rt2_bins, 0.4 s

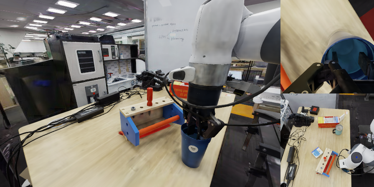R 370 279 97, 0 0 -100, -78 62 0, 41. Camera 313 604 342, 60 -72 -34, -77 -64 -1

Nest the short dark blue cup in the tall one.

0 128 128 126 127 128 128 147
